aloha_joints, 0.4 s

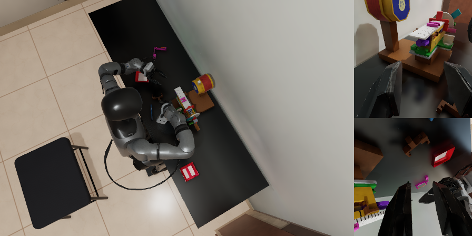R joints -90 -43 83 -20 -51 -26 22, 203 81 128, 4 68 -73, -73 52 45, 24. L joints -3 75 -31 17 -73 -40 -58, 252 200 121, 54 -84 -9, -84 -54 0, 47. Camera 87 -322 1257, 12 25 -96, 90 -44 0
[-0.055, 1.306, -0.540, 0.292, -1.277, -0.690, -1.018, 0.59, -1.571, -0.746, 1.445, -0.343, -0.898, -0.451, 0.382, 0.30]

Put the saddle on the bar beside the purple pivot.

[-0.055, 1.306, -0.540, 0.292, -1.277, -0.690, -1.018, 0.59, -1.606, -0.630, 1.492, -0.304, -1.097, -0.480, 0.365, 0.31]
